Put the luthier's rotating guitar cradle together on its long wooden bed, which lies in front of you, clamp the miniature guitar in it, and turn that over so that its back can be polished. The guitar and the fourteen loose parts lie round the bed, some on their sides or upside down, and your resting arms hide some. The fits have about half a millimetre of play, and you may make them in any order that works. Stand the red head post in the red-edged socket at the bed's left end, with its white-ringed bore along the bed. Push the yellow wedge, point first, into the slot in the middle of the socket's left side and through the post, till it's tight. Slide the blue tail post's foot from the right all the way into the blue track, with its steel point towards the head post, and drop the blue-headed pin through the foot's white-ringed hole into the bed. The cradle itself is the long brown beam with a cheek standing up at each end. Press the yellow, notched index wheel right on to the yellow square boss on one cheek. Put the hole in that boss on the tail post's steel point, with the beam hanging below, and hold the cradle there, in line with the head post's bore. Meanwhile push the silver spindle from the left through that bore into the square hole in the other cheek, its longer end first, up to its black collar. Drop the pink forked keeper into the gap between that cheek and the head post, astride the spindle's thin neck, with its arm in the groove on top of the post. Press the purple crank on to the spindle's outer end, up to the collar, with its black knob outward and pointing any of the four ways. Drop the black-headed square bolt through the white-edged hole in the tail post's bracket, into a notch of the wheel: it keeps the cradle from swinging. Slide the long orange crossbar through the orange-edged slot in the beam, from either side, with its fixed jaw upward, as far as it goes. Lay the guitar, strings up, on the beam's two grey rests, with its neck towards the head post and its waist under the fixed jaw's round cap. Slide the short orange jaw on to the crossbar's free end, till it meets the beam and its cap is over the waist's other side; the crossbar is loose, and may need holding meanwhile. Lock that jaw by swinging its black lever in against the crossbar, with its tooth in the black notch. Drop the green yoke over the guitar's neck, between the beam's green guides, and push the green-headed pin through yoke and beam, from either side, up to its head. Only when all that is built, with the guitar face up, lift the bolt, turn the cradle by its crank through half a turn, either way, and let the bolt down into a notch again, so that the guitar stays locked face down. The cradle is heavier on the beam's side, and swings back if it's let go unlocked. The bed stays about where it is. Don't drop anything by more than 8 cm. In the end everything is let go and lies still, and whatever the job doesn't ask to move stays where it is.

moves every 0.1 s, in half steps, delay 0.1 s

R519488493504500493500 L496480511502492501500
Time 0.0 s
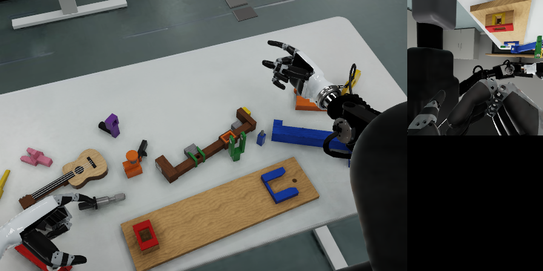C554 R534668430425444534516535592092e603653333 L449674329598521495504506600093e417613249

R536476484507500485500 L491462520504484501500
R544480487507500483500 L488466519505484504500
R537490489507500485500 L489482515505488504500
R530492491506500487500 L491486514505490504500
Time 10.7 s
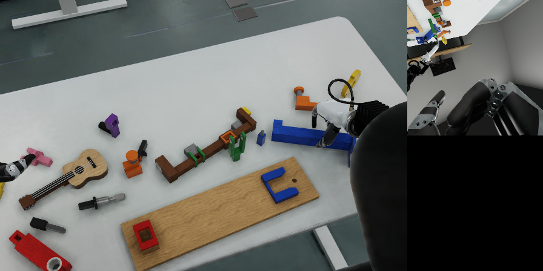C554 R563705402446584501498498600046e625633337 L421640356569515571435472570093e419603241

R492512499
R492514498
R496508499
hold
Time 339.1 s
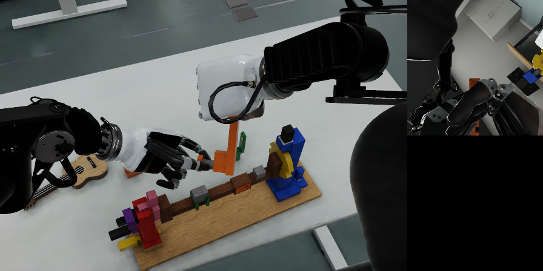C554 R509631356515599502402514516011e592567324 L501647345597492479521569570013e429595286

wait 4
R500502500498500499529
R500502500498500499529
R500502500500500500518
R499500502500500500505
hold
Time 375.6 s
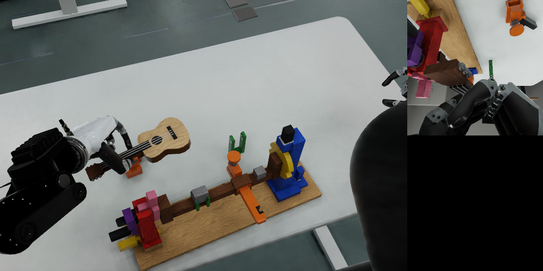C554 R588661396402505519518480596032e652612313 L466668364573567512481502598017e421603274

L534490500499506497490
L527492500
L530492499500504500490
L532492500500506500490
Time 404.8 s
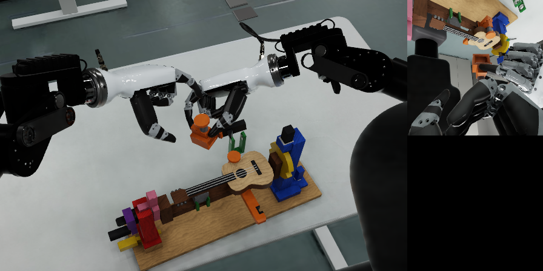C554 R496649366445507417418517555030e594618346 L490641365577556468546487588082e429597286

L464514493499486496500
L476508497501490498500
L478498497501492498500
L473496500503492497500
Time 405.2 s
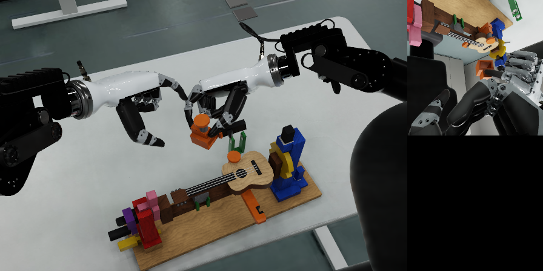C554 R496649366445507417418517555030e594618346 L485643364579554473540486591082e425599282

L468496500503490497500
R498500499503500499490 L468498500503492497500
Re500486500 L468496500503492497500
R500500500 L466496502503490497500
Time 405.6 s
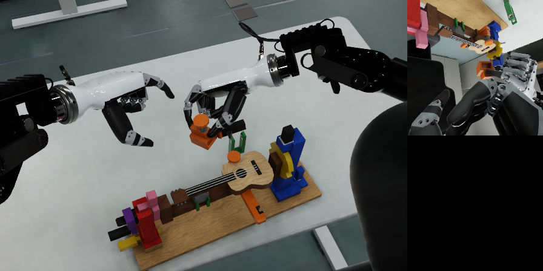C554 R496649365445507417418517555030e594618346 L479642364582553478535484592082e424599279

R500500500 L466496500503490497500
L479498500503494499500
L480498498503494499500
L474496496503492497500e490514480
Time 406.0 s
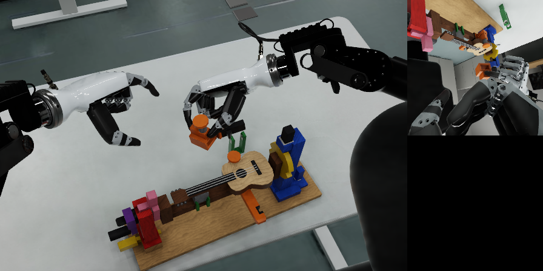C554 R496649365445508417418517555030e593616346 L474642364584553484530482594082e422600276

L468496496502492494500e488514477
L464508493497490495500
L466502495501490496500
L466498495503490497500
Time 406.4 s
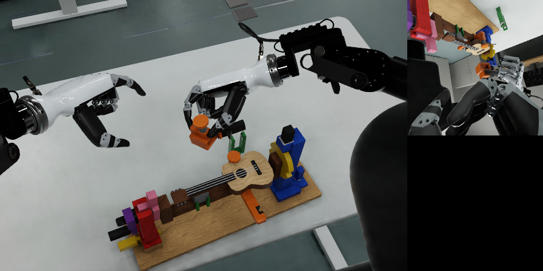C554 R496649365445508417419517555030e593616346 L469641364586550489524479595082e421601272

L468498494501490496500
L478498495501494496500
L490508499492490487500
L497516503482484477500
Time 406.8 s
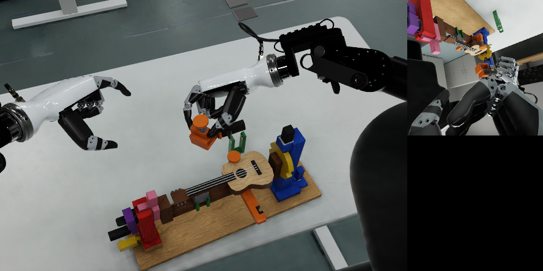C554 R496649365445508417419517555030e593616346 L464641363589545495516479596082e420602269

L502518501476482476500
L509512499476484476500
L511506497476486476500
L511502497476484476500
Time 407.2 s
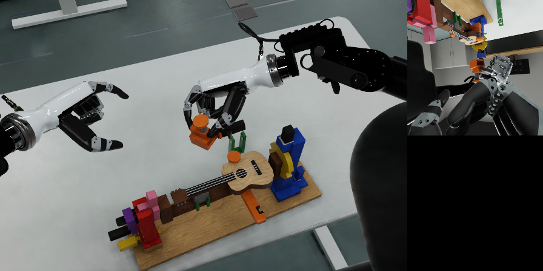C554 R496649365445508417419517555030e593616346 L465643364596529500502492600082e419603269

L513500498476484476500
L511498497478484476500
L511496497478482478500
L512494495476482478500
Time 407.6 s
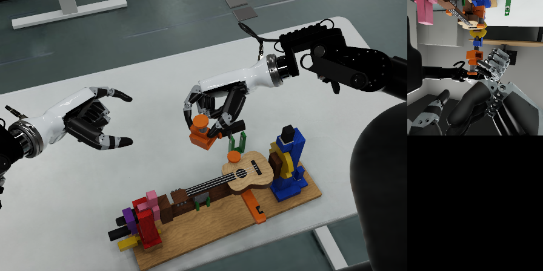C554 R496649365445508417419517555030e593616346 L468642364599512509490511599082e419603268

L514490496478482478500
L514490496478482478500
Re500490500 L516492497478482476500e497504489
Re500488500 L516492497478482478500e497506489
